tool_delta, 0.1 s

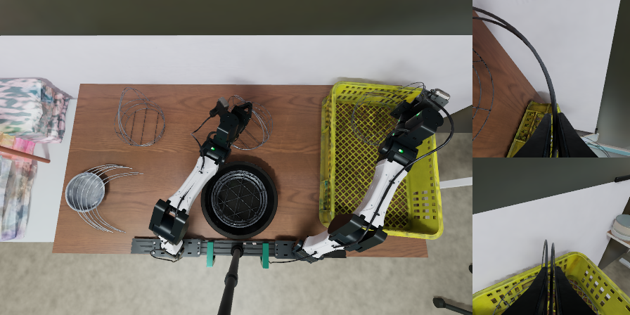R 569 710 349, 55 22 81, 83 -1 -56, 7. L 36 827 378, 46 32 83, 27 -94 21, 7. Camera 1102, -1 98 22, 100 1 0

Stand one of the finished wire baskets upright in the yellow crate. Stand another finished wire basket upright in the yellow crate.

R429463539507492497493 L498486502503499500493
